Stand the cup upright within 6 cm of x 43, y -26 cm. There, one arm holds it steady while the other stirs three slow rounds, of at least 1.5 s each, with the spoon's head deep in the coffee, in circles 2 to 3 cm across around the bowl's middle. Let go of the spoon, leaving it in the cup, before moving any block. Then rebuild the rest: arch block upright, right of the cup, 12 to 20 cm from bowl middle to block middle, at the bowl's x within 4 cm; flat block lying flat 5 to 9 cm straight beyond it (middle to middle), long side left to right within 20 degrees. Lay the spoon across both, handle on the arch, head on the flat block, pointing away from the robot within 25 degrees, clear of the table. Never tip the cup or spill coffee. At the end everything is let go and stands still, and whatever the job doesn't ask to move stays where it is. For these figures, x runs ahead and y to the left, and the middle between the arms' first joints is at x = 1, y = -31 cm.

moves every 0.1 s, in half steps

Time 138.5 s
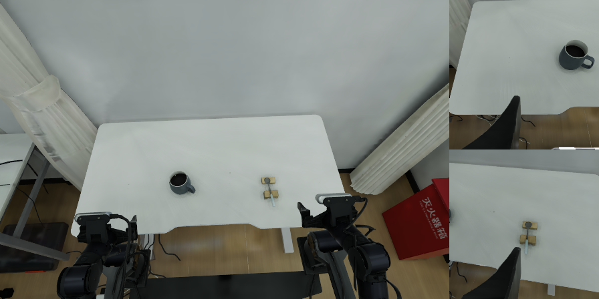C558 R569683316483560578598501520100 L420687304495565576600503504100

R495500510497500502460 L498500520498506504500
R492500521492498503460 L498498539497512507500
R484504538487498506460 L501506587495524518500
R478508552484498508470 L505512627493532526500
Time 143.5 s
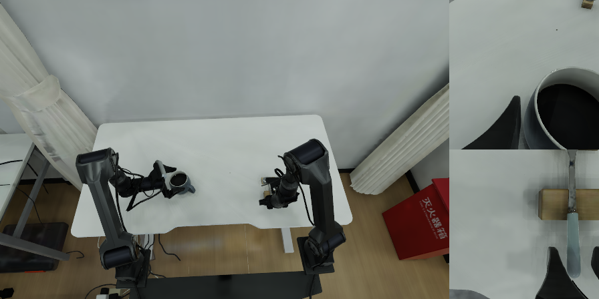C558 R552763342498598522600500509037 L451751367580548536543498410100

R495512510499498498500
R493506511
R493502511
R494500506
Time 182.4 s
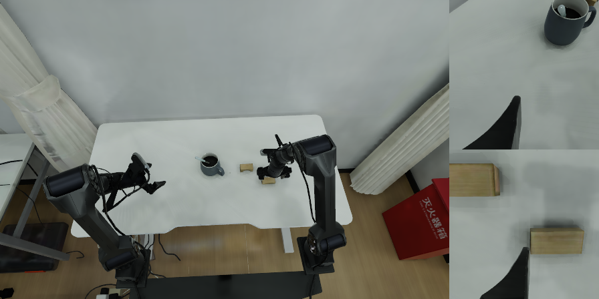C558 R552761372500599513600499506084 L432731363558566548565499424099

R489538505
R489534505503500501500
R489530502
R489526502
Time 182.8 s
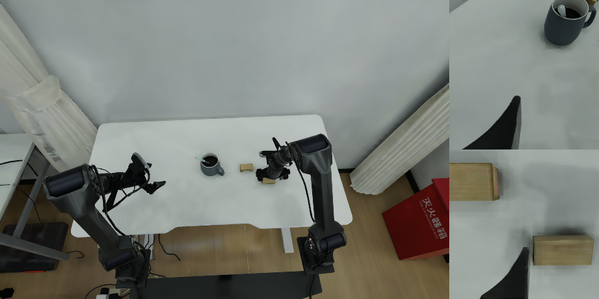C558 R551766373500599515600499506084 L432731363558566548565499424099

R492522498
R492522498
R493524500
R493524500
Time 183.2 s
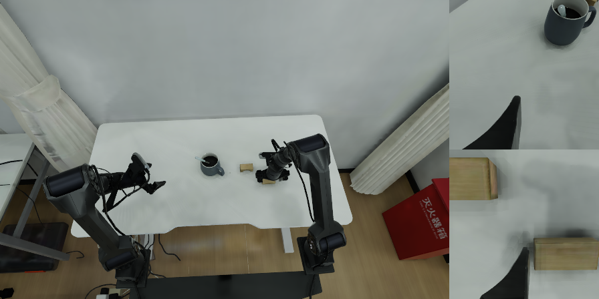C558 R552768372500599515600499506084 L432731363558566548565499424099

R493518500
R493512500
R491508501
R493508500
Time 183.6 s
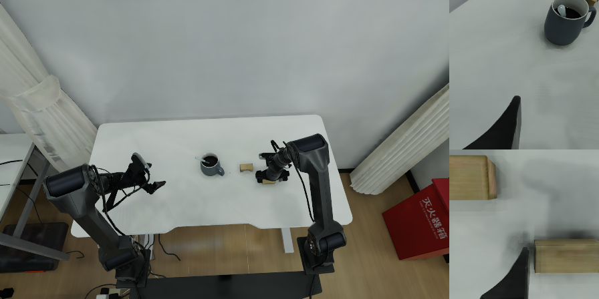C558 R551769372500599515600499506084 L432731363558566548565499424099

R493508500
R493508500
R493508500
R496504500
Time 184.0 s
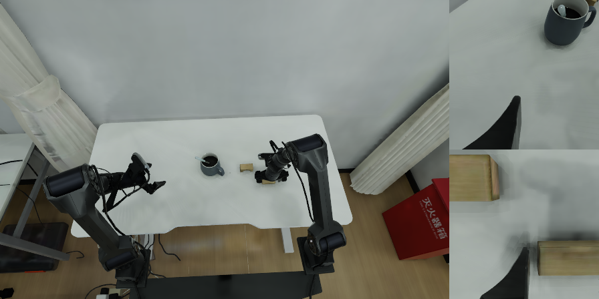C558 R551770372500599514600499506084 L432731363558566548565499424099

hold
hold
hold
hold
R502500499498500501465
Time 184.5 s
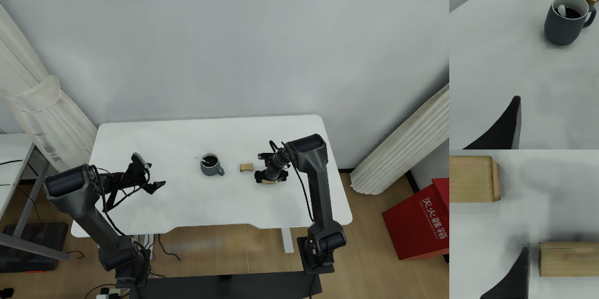C558 R550770373500599515600499506077 L432731363558566548565499424099

R502500499498500501465
R502500499500500500479
R502500499500502500489
R503500498500502500490
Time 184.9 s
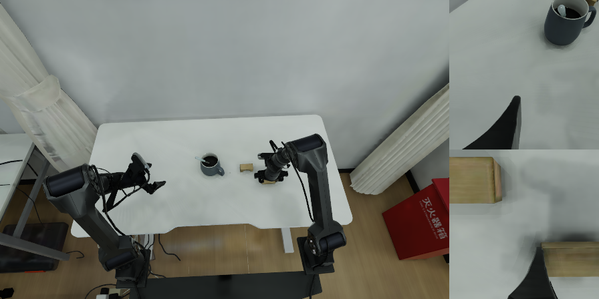C558 R550770373499599514600500506060 L432731363558566548565499424099

R503500498500500500490
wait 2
R501490497
R501478497
R500450500
R498426504
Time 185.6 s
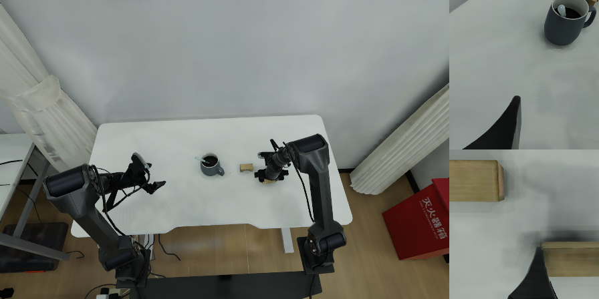C558 R550766373499599515600500506060 L432731363558566548565499424099

R487428517
R475442528
R463462547
R449474561
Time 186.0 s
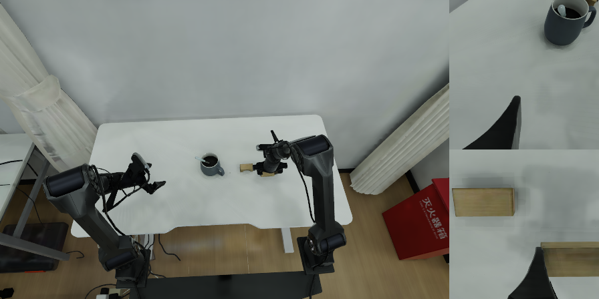C558 R547758379500599515600499505060 L432731363558566548565499424099

R445482566
R447494559
R451496554496502500490
R452496552
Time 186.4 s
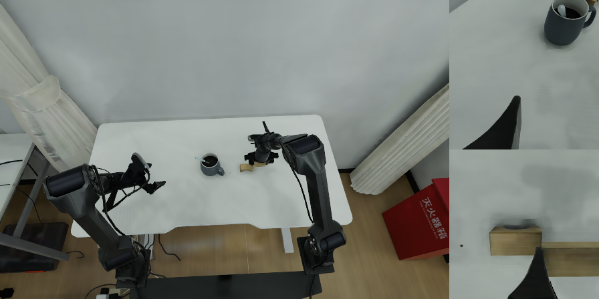C558 R539757390500599515600499506060 L432731363558566548565499424099

R454496550
R454496548
R456494547
R457494544
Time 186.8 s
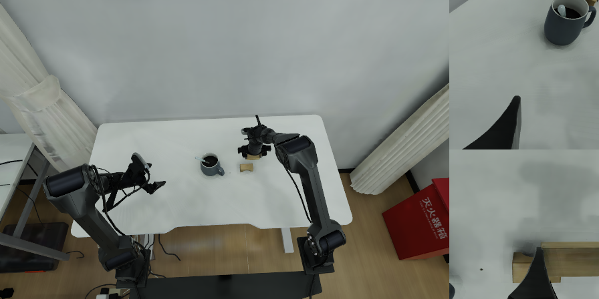C558 R532757399500599515600499506060 L432731363558566548565499424099

R459494540498504501490
R461494539
R465504531
R471514525
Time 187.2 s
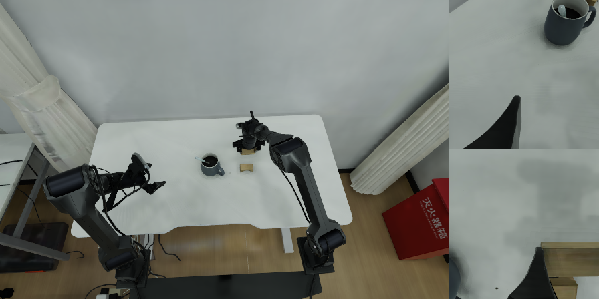C558 R527758406500599515600499505060 L432731363558566548565499424099

R480528513
R486536504
R491534501
R491522501
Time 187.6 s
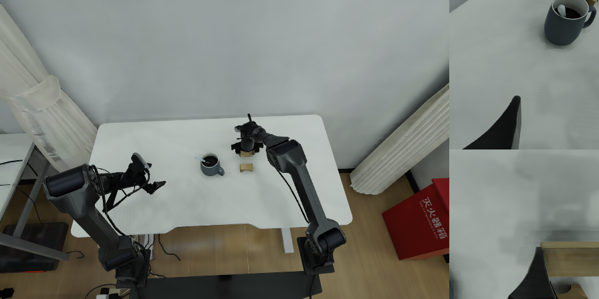C558 R526765405502599512600498505060 L432731363558566548565499424099

R489514505
R488510510
R488510510
R488512507
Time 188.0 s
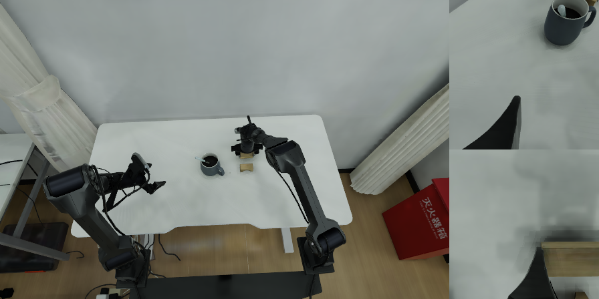C558 R526768405502599512600498505060 L432731363558566548565499424099

R490510506
R490508506
R488504507
R488500507
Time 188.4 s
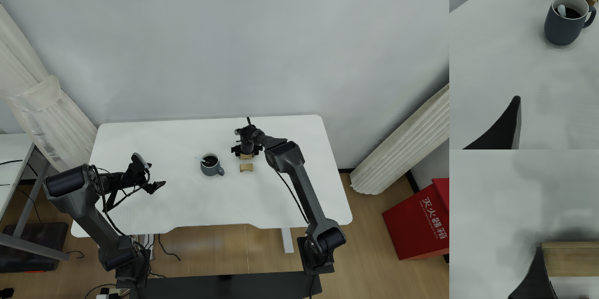C558 R526770406501599512600498505060 L432731363558566548565499424099

R488498507
R490498506
R490498504
R492498503
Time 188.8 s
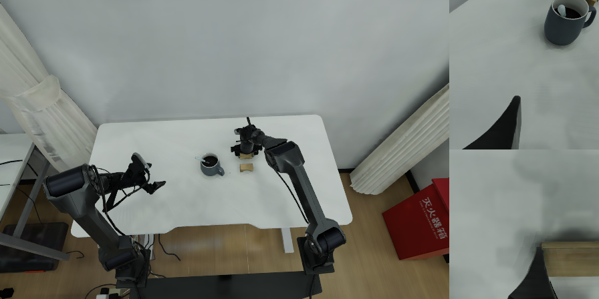C558 R525770406501599513600499504060 L432731363558566548565499424099

R494498502
R497498502
hold
hold
hold
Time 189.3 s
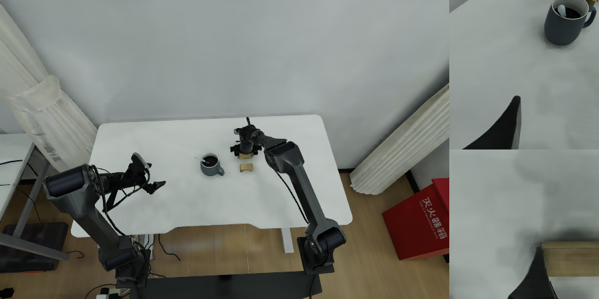C558 R525770406500599513600499504060 L432731363558566548565499424099

R500498500500500500525
R500500500500500500525
R500500500500500500516
hold
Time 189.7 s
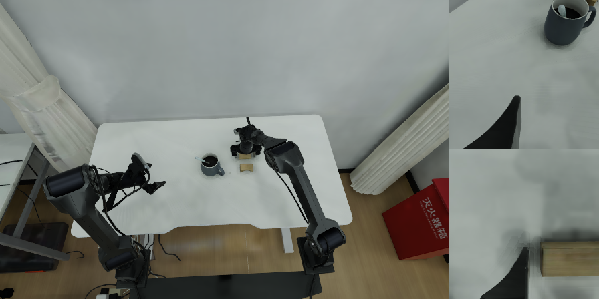C558 R525770406500599513600499504084 L432731363558566548565499424099

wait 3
R500488500
R500478500
R500452500
R499426498
R486416490497512507500
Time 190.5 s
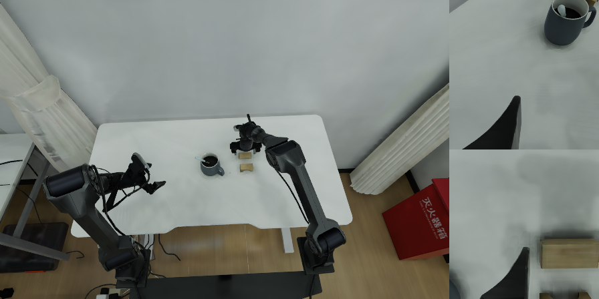C558 R524763408499599515600500503084 L432731363558566548565499424099

R477420482492524514500
R459432469487542525500
R447440460483552532500
R440446457479558537500
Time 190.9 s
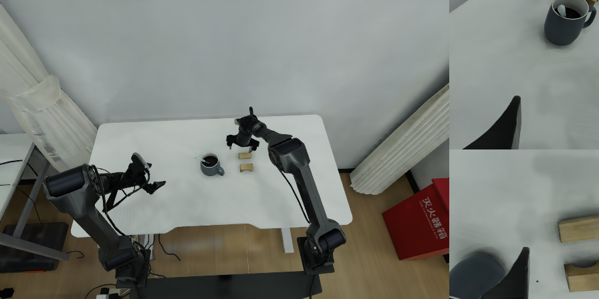C558 R517752405488599512597514480084 L432731363558566548565499424099

R436450455476560537500
R436452458473560536500
R436454458470560535500
R433456457466558536500
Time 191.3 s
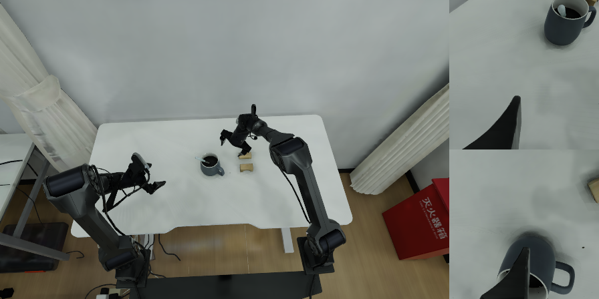C558 R506745400471595506579528446084 L432731363558566548565499424099

R433456457463558535500
R433460457459556533500
R435462456456556532500
R435466456454554532500
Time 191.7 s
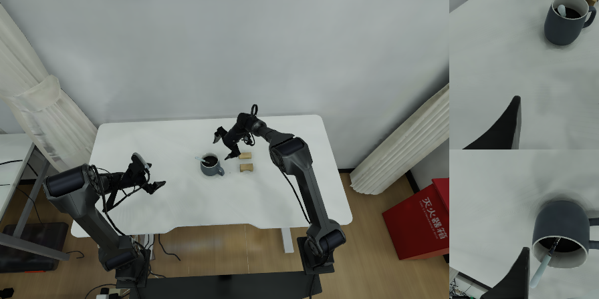C558 R495740395454589500551526418084 L432731363558566548565499424099

R435468456453552530500
R436470458452548528500
R436472458449546528500
R450478465456536521500
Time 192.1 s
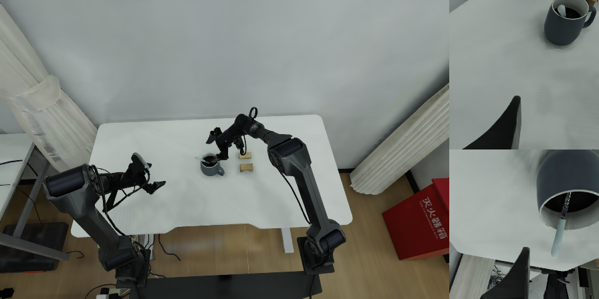C558 R484735390440580495522510403084 L432731363558566548565499424099

R465486470465526515500
R482496476478512507500
R494504480488504503500
R501508483491500501500
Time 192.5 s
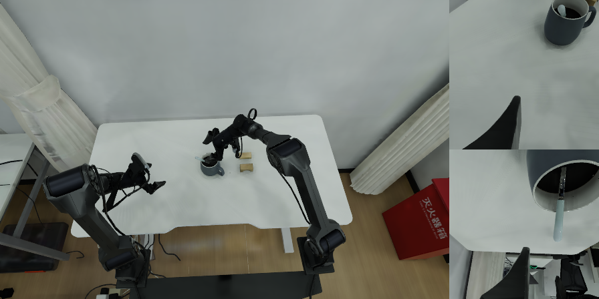C558 R481733388436576493513502401084 L432731363558566548565499424099

R502508485493500500500
R503506486494498499500
R503508486494498499500
R501506487
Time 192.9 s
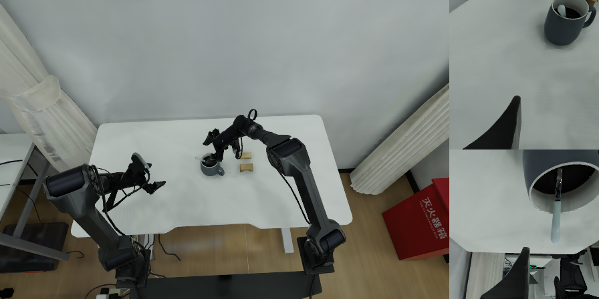C558 R481734387436576492513500401084 L432731363558566548565499424099

R501504490
R500502496
hold
hold
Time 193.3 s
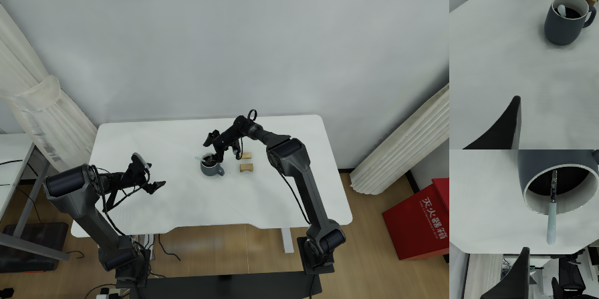C558 R481734386436576491513499401084 L432731363558566548565499424099

hold
hold
R490508504500500500460
R481516507500500500460
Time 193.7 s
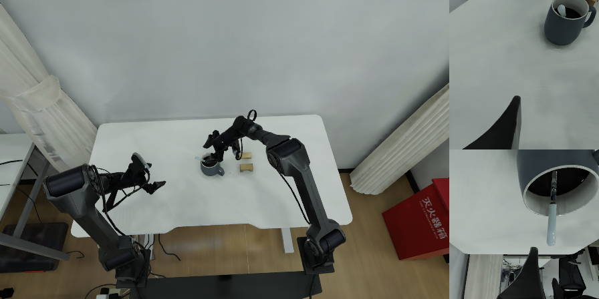C558 R480735387436576490513498401060 L432731363558566548565499424099

R468528509501502502467
R461534510501502502486
R463532509501502502495
R467526511
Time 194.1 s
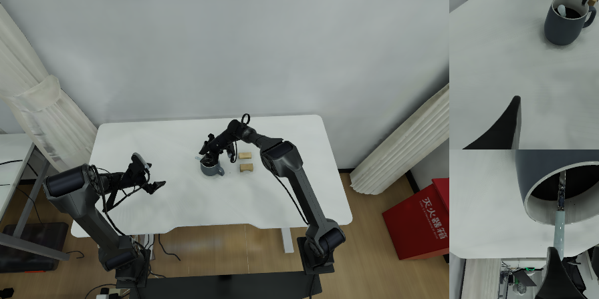C558 R475742386436576488514496401037 L432731363558566548565499424099

R474520512
R479514511
R481512512
R484508512
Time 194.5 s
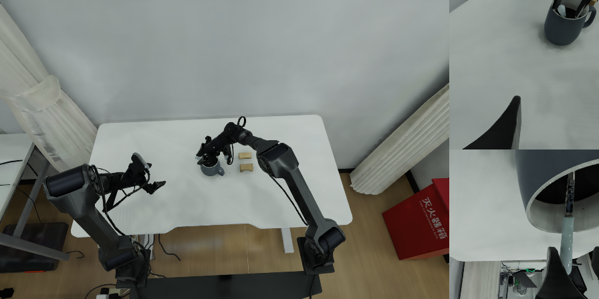C558 R472745386436576488513496401037 L432731363558566548565499424099

R487504513
R489504512
R488506510
R488508510
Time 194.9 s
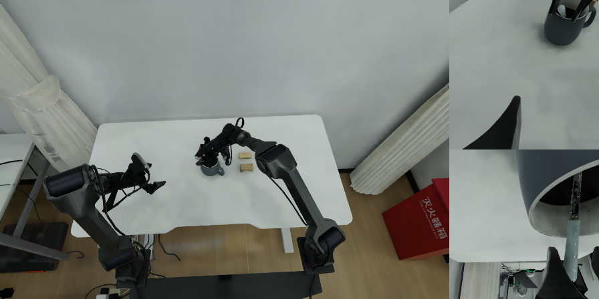C558 R470747386436576489513496401037 L432731363558566548565499424099

R490504511
R493498511
R496496512
R496494512
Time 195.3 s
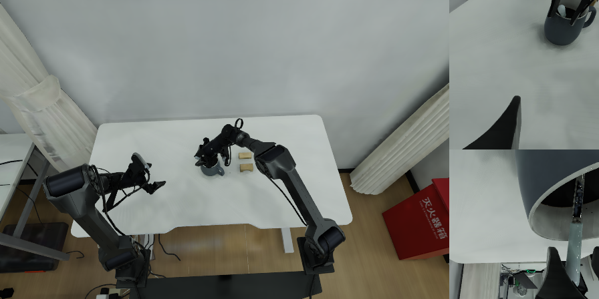C558 R469748386436576488513496401037 L432731363558566548565499424099

R498494511
R498494511
R499496510
R499496506
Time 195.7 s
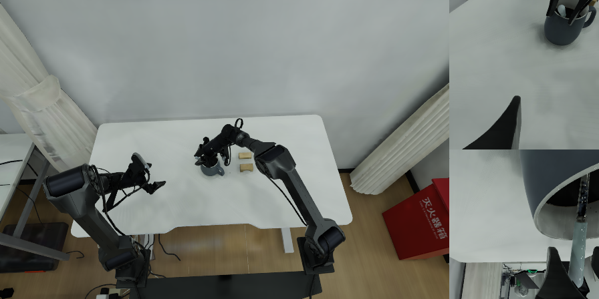C558 R469748387436576490512497401037 L432731363558566548565499424099

R499496506
R499498503
hold
hold
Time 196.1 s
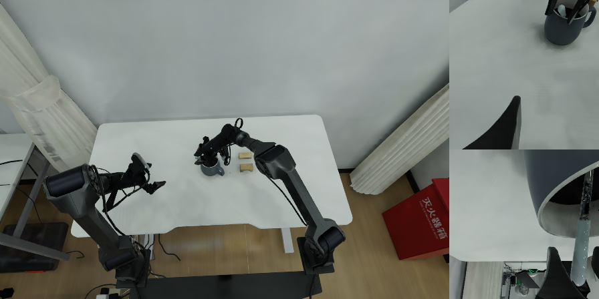C558 R469747387435576491512498401037 L432731363558566548565499424099

hold
R500500500500500500463
R500500500500500500463
R500500500500500500479
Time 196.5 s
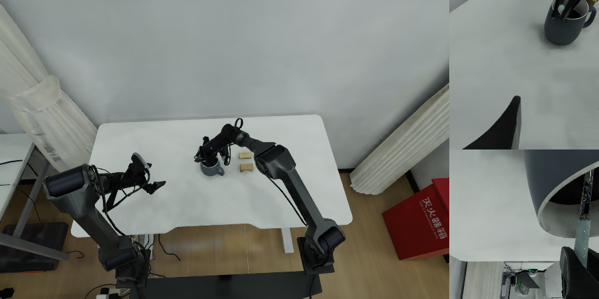C558 R469747387435576491512498401010 L432731363558566548565499424099

R500500500500500500490
R500500500500500500490
R500500500500500500490
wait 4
R497492499
R494484499
R487464494502498499490
R480444491504494500490
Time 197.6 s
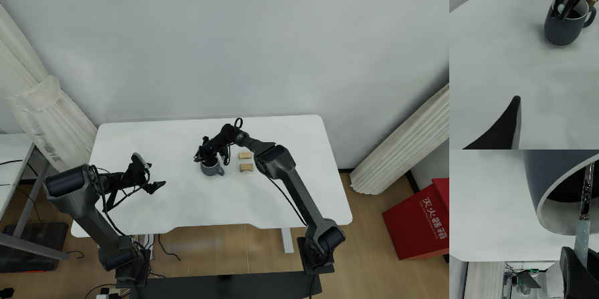C558 R468746387436576491511498401010 L432731363558566548565499424099

R480424472518480495490
R482412457529468494490
R496418441540456489490
R508434434545446486490
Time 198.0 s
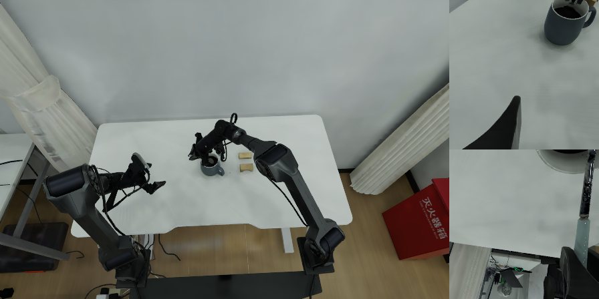C558 R465732381439579492528512405010 L432731363558566548565499424099

R527456438548442482490
R540470447549442481490
R562490463549442476490
R577502473549442474490
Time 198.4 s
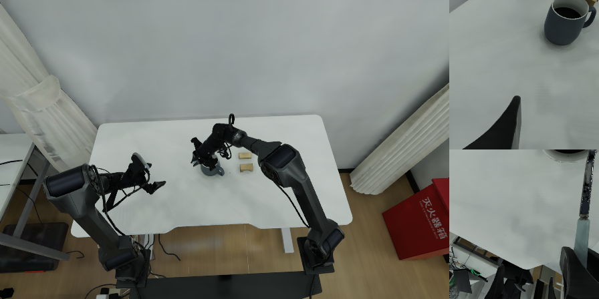C558 R471727372450586494558528424010 L432731363558566548565499424099

R602520490546440468490
R620534500542440466490
R636550513536442463490
R649558526531446464490
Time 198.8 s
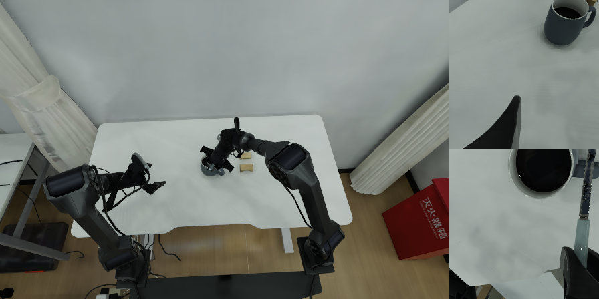C558 R489734370467594498584528453010 L432731363558566548565499424099

R653568536524448463490
R652574539520448464490
R643586535514446465490
R636604528508442464490
